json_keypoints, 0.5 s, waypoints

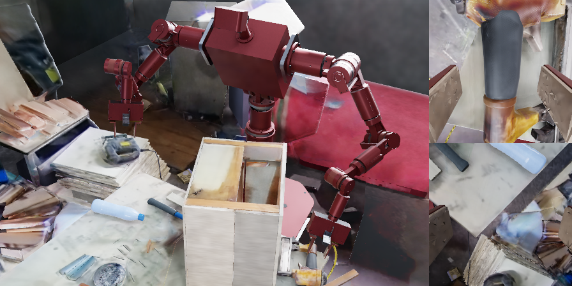R 331 -416 309, 25 2 -97, 61 -78 15, 74. L 359 473 70, 41 -16 -90, 29 -91 29, 56. Camera 1680 739 1450, -73 -39 -56, -47 88 0
{"right": {"points": [300.8, -418.3, 425.2, 302.5, -379.6, 302.3, 360.0, -452.7, 316.0]}, "left": {"points": [309.9, 492.2, 178.3, 369.6, 438.6, 81.3, 347.6, 507.8, 59.2]}}

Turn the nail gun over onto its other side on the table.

{"right": {"points": [299.1, -416.4, 423.3, 300.6, -377.6, 300.4, 358.0, -450.7, 314.0]}, "left": {"points": [327.8, 481.7, 131.1, 387.8, 429.3, 34.0, 365.5, 497.0, 12.3]}}
